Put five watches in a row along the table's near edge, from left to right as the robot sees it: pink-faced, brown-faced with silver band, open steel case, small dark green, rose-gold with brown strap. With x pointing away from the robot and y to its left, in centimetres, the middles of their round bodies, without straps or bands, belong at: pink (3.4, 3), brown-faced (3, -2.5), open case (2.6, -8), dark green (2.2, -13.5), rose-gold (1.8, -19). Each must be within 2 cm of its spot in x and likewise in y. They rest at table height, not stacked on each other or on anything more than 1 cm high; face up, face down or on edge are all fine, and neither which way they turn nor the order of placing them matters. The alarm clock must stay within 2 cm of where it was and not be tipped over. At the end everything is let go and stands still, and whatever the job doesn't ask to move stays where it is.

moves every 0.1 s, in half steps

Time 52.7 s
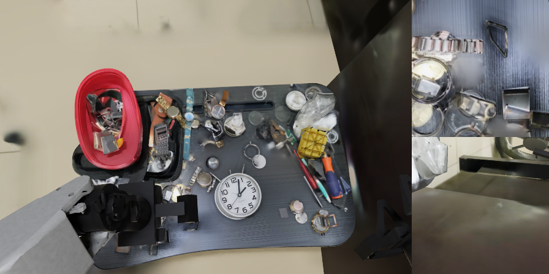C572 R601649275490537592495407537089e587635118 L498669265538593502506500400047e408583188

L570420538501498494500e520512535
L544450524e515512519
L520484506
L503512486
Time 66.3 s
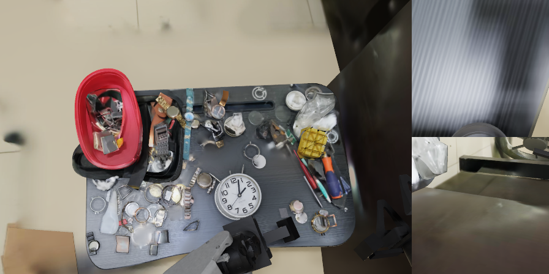C572 R601649275490537592495407537089e587635118 L549702254539591515535500407041e450632174

L500440500500502500500
L492414510500514500500
L475404528501524504500
L449428557504522507500
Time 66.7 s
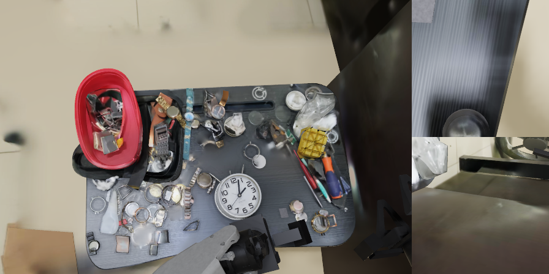C572 R601649275490537592495407537089e587635118 L549687254541591507524497403041e445627180

L437454572506520506500
L440474565503518505500
L440490558502518506500
L443498556501518504500
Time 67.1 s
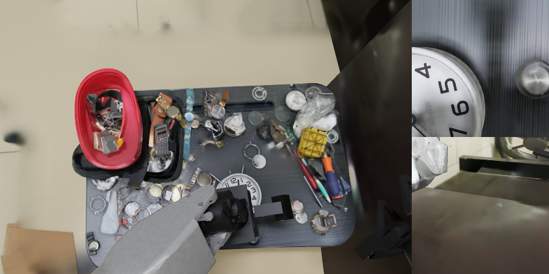C572 R601649275490537592495407537089e587635118 L538682266540592503510499401041e438617192

L442500557502518506500
L443498559502518506500
L442494564503518505500
L443496563502516503500
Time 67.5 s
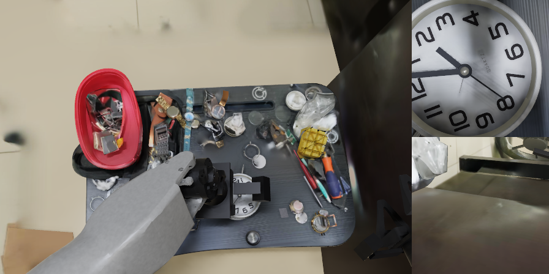C572 R601649275490537592495407537089e587635118 L528682276538593498496499400041e436611199

L444504558502516503500
L449510550501516504500
L457512540501514504500
L468508535502512503500e511496517
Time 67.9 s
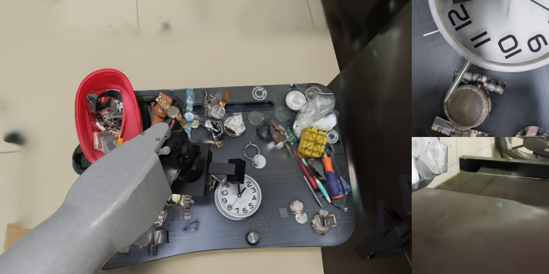C572 R601649275490537592495407537089e587635118 L518685286535594495486500401041e436607204

L484514523501510502500e514504510
L495520510500508500500
L498522504498506501500
L496520501499506503500
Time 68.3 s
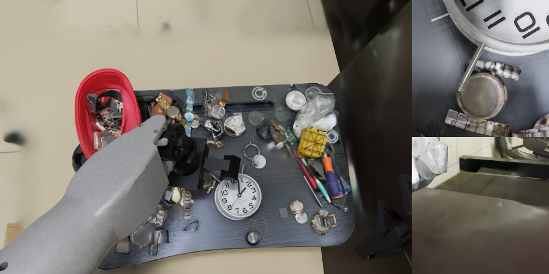C572 R601649275490537592495407537089e587635118 L516688288534594493480500402041e438608206

L497516502
L498514504500504500500
L495516503498504501500
L495516503499504503500
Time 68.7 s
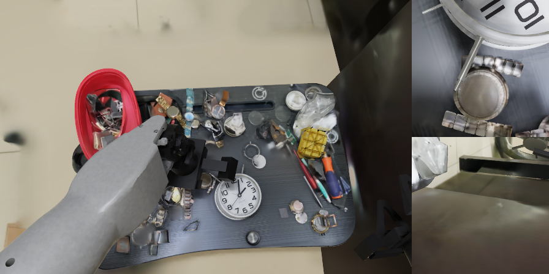C572 R601649275490537592495407537089e587635118 L516691288534594492478500403041e439609206

L498510504
hold
hold
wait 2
L514514496500506500506
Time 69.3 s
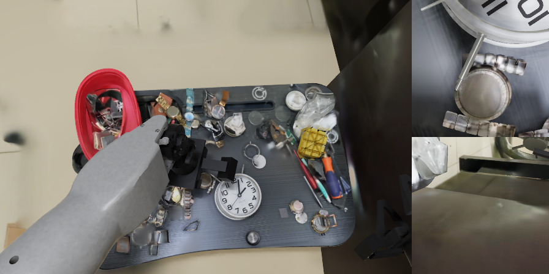C572 R601649275490537592495407537089e587635118 L516692289533594492476500403042e440609207

L525526491500508500506
L532528486500508500500
L530522488
L519516492499504498500
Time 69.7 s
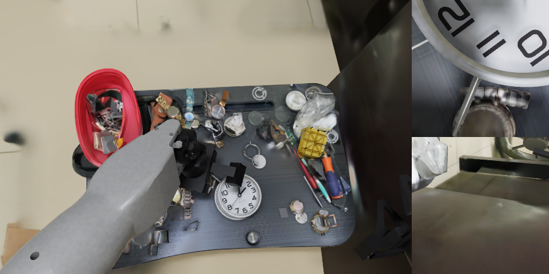C572 R601649275490537592495407537089e587635118 L521696288533594491471500404046e444611208

L506518494
L501520497
L499520496
L499520496
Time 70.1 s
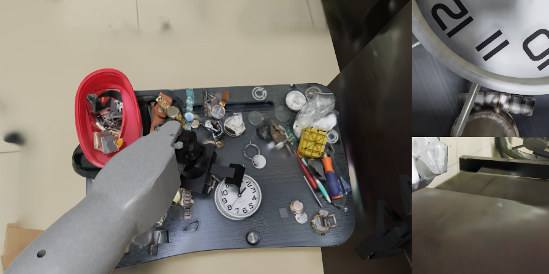C572 R601649275490537592495407537089e587635118 L521699288533594490471500404046e445612209

L503520493
L502520496
L502514496
L502508496
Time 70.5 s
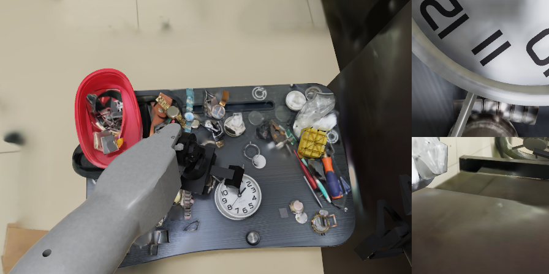C572 R601649275490537592495407537089e587635118 L521701287533594490471500404046e446612208

L502504496
L502502496
L501502497
hold
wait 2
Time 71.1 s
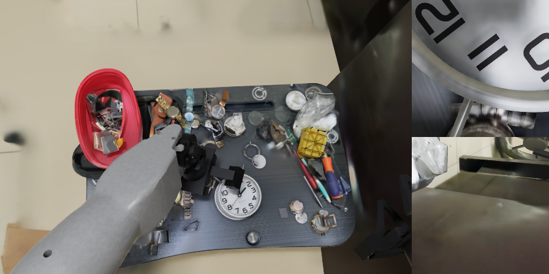C572 R601649275490537592495407537089e587635118 L521702287533594490471500404046e446613208

L500500500500500500460
L500500500500500500460
L500500500500500500464
L500500500500500500464
L500500500500500500464
L486490504
L472478509
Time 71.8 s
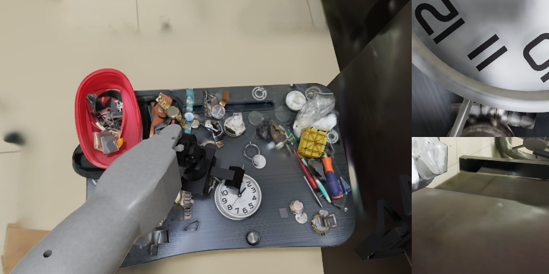C572 R601649275490537592495407537089e587635118 L521702287533594489470500404037e446612208

L469460511
L466446510
L479426516
L492414517
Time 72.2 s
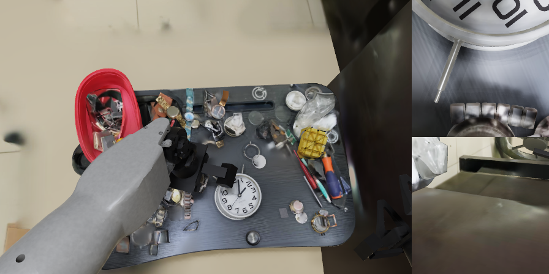C572 R601649275490537592495407537089e587635118 L516692287532594489470499405037e440609207

L499444510
L500476507
L499496503
hold
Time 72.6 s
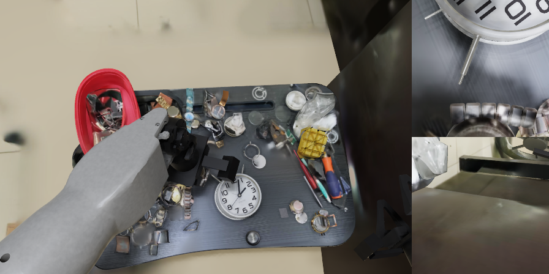C572 R601649275490537592495407537089e587635118 L515686289533594490470501405037e438606207

hold
L509482485500484500490
L518468469500470500490
L533474448499466498490
L528490441500466500490
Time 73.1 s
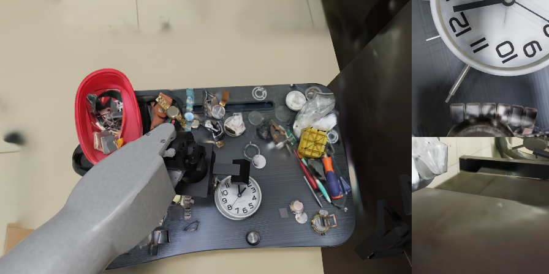C572 R601649275490537592495407537089e587635118 L520682283533594497491501400037e435608202

L533502433499466498490
L537504428497466499490
L535504432497466499490
L537502433499466498490
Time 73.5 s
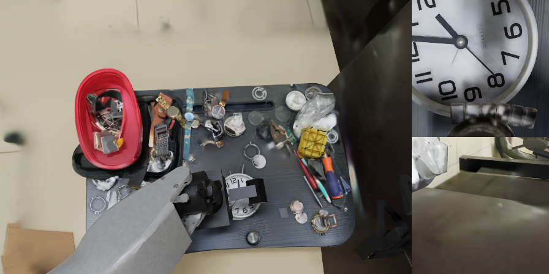C572 R601649275490537592495407537089e587635118 L527681271533594506517501401037e434615191

L536508434499466498490
L538516430498470494490
L528516451498484494490e529548431
L519508471497492499490e565570420
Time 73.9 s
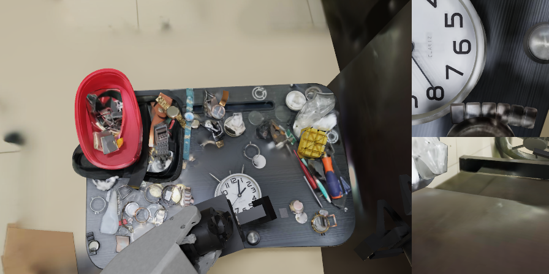C572 R601649275490537592495407537089e587635118 L531684262533594511533500406037e439624177

L519518471498482504490
L532532458498466501490e736636306
L532560443496456501490e764626290
L522582435491448501490e767608290
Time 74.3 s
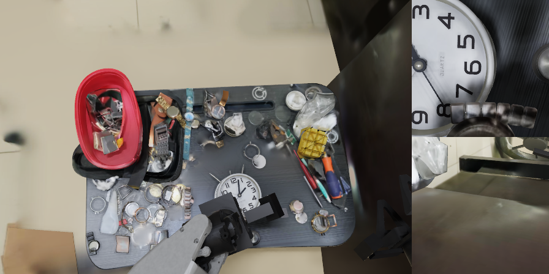C572 R601649275490537592495407537089e587635118 L535683263532593517539504408037e454635166

L509592437489446502490e758586303
L499596443489452502490e738564326
L492594448489458502490e712546352
L492590451488468500490e685530377
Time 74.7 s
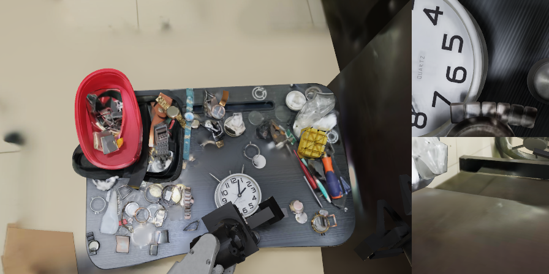C572 R601649275490537592495407537089e587635118 L536690261529593522552504414037e476643150

L496580453488478500490e657518405
L501564461490484499490e629508430
L506548472494492499490e601504453
L512530485e574500474
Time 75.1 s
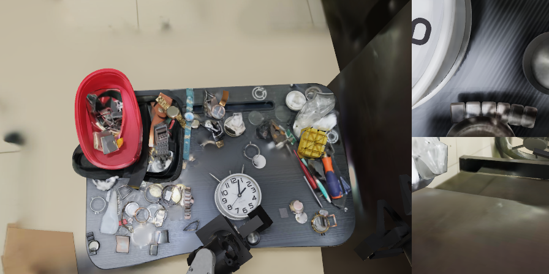C572 R601649275490537592495407537089e587635118 L535700255527594520559500419037e495645139

L513518494
L505506504
L496502505e525500498
L494500506e522500497
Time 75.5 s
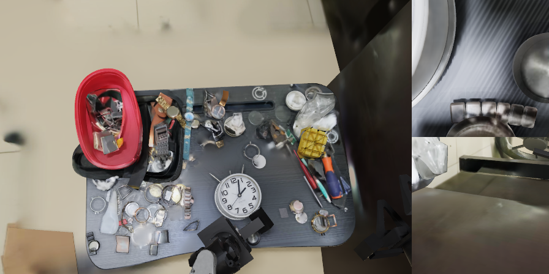C572 R601649275490537592495407537089e587635118 L534702256527594520559500419037e500645138

L501498504
L511500498
L503500498
hold
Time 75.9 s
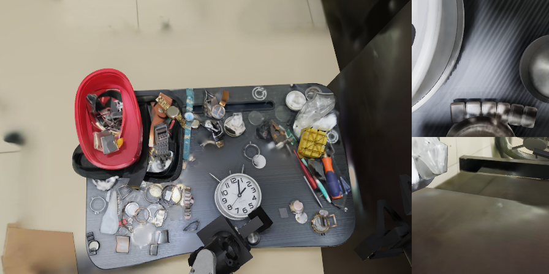C572 R601649275490537592495407537089e587635118 L535702256527594520559500419037e502645138

hold
L498500501500498500514
L500500500500498500510
L503500501500500500509
hold
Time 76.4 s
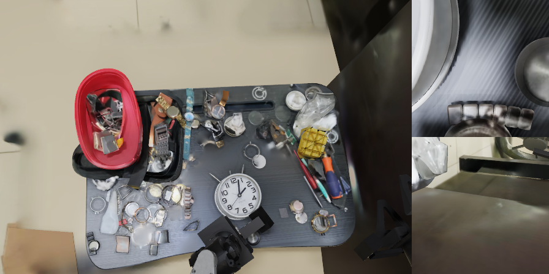C572 R601649275490537592495407537089e587635118 L535702256528594520559500419045e502645138

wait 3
L498466501500498500500
L498434501500496500500
L496410524501486502500e531500511
L492406543501476502500e552500528
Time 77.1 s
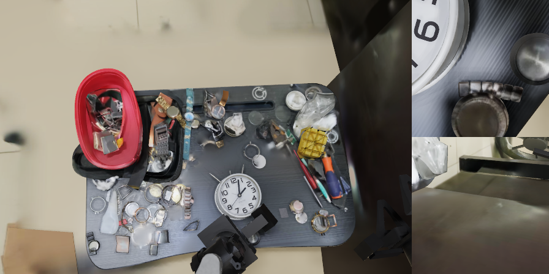C572 R601649275490537592495407537089e587635118 L533690256524595520564500423045e503645139

L501430568502474499500
L507458577503482498500
L493480581503482501500e554496568
L494490549500488500500e543494541
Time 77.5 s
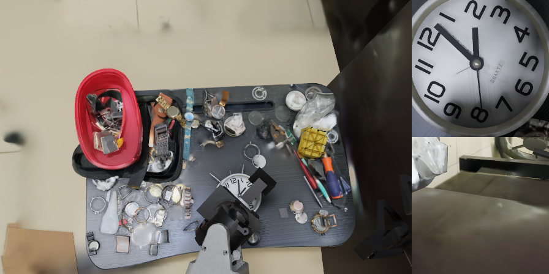C572 R601649275490537592495407537089e587635118 L532682271521594525574501433045e512645149

L505494518
L514500500
hold
hold
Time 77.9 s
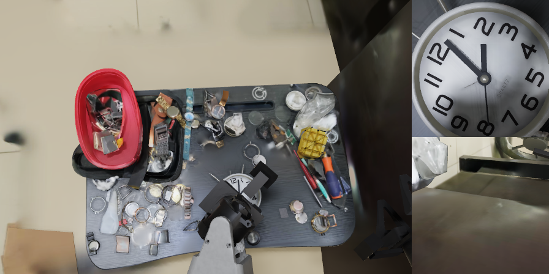C572 R601649275490537592495407537089e587635118 L534681272522594525575500433045e515645152

hold
hold
L492500529502502496500
L483498559507504493500
L475494576510504493500
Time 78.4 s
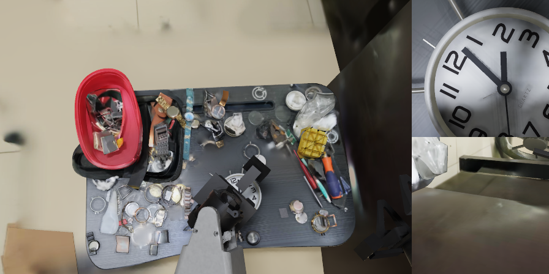C572 R601649275490537592495407537089e587635118 L531684277525593526574499432045e515645155

L480488580510504493500
L488492577510504493500
L488498577509504492500
L493496548506504494500
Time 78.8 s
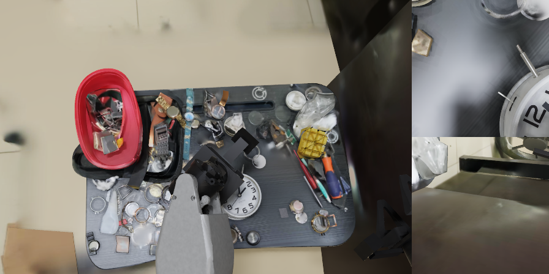C572 R601649275490537592495407537089e587635118 L528683291531590530572499430045e515643167

L489498550507504496500
L488500563508504495500
L488508573507504493500
L489496553507502496500e471494543
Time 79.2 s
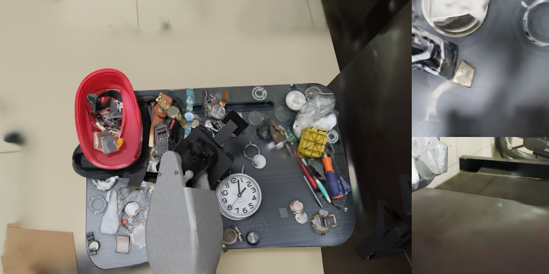C572 R601649275490537592495407537089e587635118 L525684302536587534570499429045e514642176

L496496553507504496500e463494543
L489506557507506496500
L479516559505502497500
L485504550505502497500
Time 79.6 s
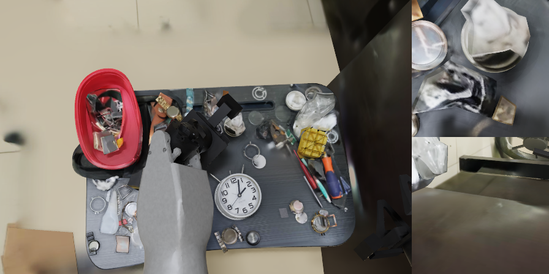C572 R601649275490537592495407537089e587635118 L524686312540585536568499427045e509640184

L497496543505504497500e469490537
L495498537505502497500e462492530
L485504529
L482506524503500501500
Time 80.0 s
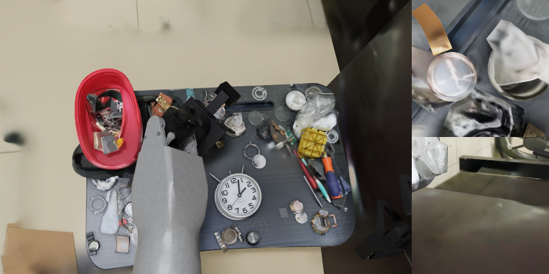C572 R601649275490537592495407537089e587635118 L523686318542583537567499426045e505638190

L493504519
L499500517502502499500e477496515
L498498518503502498500e472494516
L490500518
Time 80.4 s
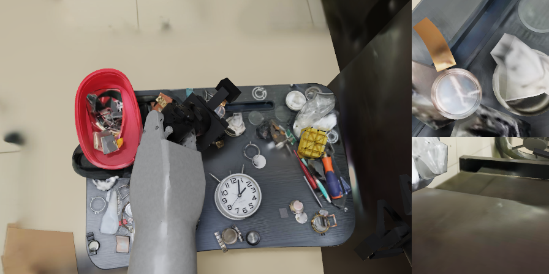C572 R601649275490537592495407537089e587635118 L524687321545581538566499425045e502637192

L485502517
L494500509
L499496506e491498504
L499496503
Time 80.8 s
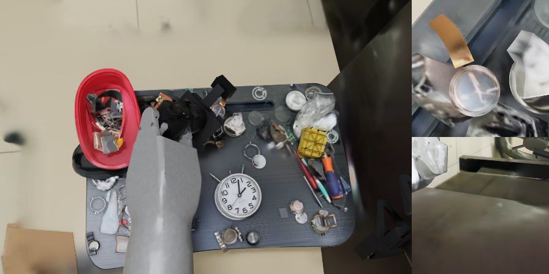C572 R601649275490537592495407537089e587635118 L523687323544581538566499425045e501637194

L497498502
L495498503
L498498504
hold
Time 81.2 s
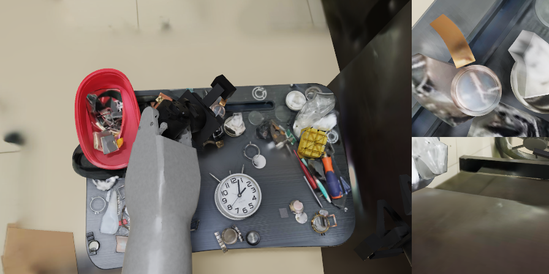C572 R601649275490537592495407537089e587635118 L523687323544581538566499425045e501637194

hold
hold
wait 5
L512504507498490501500
L521508515496480505500
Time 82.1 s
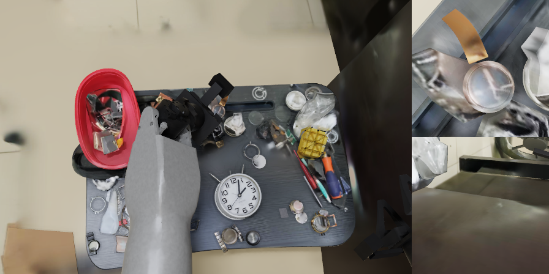C572 R601649275490537592495407537089e587635118 L521688324540582540570501429045e502637194

L533508514495478503500
L540502514496484501500
L529502512496486501500e520494509
L513500508497492499500e502498506
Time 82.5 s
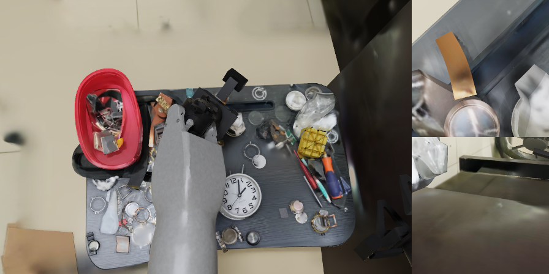C572 R601649275490537592495407537089e587635118 L529689327534584542578500437045e509635196

L502502506497492499500
L500506507497490502500
L509506506497488502500
L522500507498490501500
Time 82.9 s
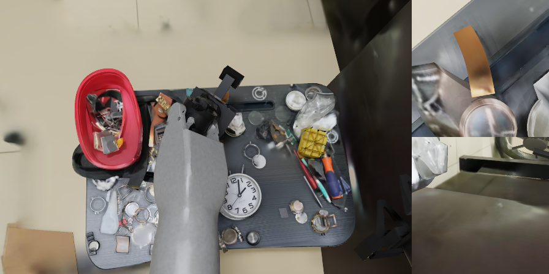C572 R601649275490537592495407537089e587635118 L527690328529585543582501443045e510635197

L523498506499492498500
L514500503e501498504
Le491500504
L490502499
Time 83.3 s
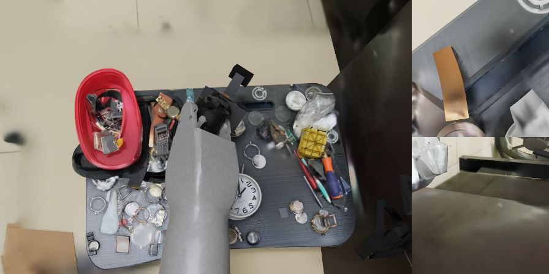C572 R601649275490537592495407537089e587635118 L532690329530585543583499444045e512634197

L490502499
hold
hold
hold
L497510499498496501500
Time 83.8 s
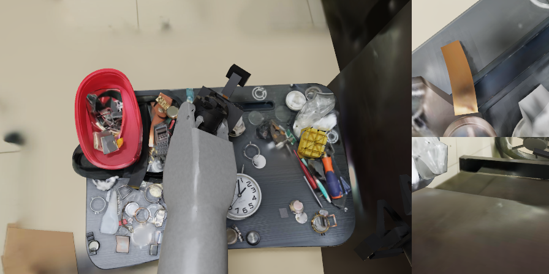C572 R601649275490537592495407537089e587635118 L530690329528585544584500445045e512634197

L492518498497492502500
L493516497497494502500
L503514498
L504514499
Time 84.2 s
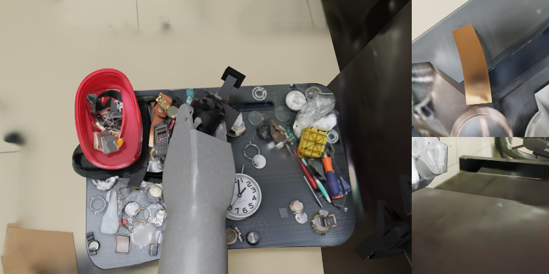C572 R601649275490537592495407537089e587635118 L528694328525587543586500448045e512634197

L504516499e488500503
L502514503e486500504
L499512503
L493512504
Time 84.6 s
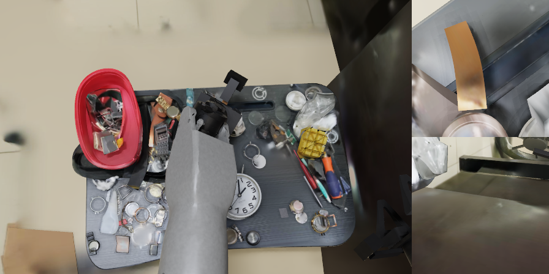C572 R601649275490537592495407537089e587635118 L530697328526587542585500448045e511634198

L497506502
hold
hold
hold
